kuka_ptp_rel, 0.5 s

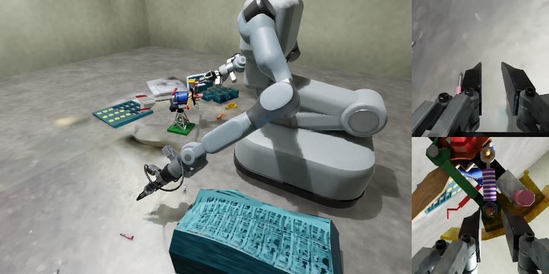R joints -72 41 -6 122 -102 -1 -20, 426 -64 332, 78 50 -37, -17 74 65, 22. L joints 104 -54 -49 -78 -21 8 -5, 238 689 100, 58 48 -66, 17 -86 -48, 20. Camera -277 1069 770, 41 -73 -54, -87 -49 1

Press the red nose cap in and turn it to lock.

R: GRIP(22.0)
L: PTP_REL {A1 -2.45, A2 7.03, A3 -2.31, A4 14.34, A5 -8.72, A6 -0.33, A7 18.45}
L: GRIP(20.7)
